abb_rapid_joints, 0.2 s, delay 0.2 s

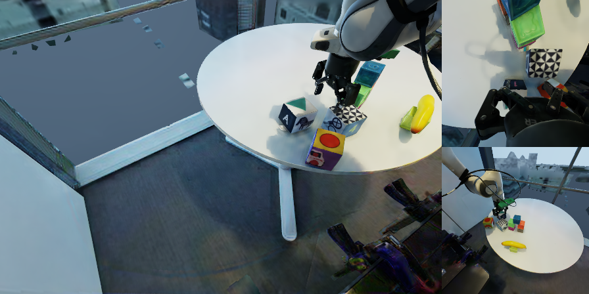R joints -16 28 6 -122 -7 149 -83, 564 -99 96, 0 -2 -100, -98 18 0, 88. Camera 275 413 539, 56 -27 -78, -50 -86 -6
MoveAbsJ [-16.2,27.8,6.2,-122.1,-7.3,149.2,-83.0], vmax, fine, tool0;
g_MoveTo 88.4;

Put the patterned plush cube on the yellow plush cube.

MoveAbsJ [-21.3,23.5,7.7,-129.4,-5.3,152.3,-89.2], vmax, fine, tool0;
